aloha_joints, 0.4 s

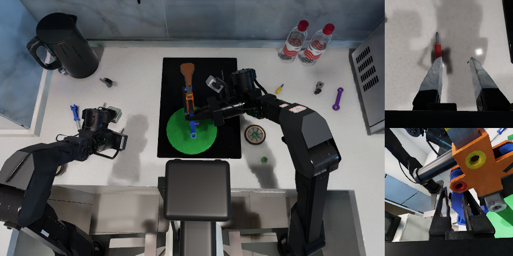R joints 22 114 -82 7 72 -8, 354 -24 214, -19 97 -12, 72 5 -70, 13. L joints -15 94 -48 2 1 7, 350 234 79, 39 -17 -91, -35 -94 2, 31. Camera 74 -20 929, 32 0 -95, -4 -100 -1
[-0.261, 1.649, -0.837, 0.027, 0.016, 0.119, 0.31, 0.379, 1.992, -1.436, 0.118, 1.256, -0.146, 0.13]

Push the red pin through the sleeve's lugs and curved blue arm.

[-0.236, 1.671, -0.807, 0.044, 0.108, 0.133, 0.30, 0.379, 1.992, -1.436, 0.118, 1.256, -0.146, 0.00]
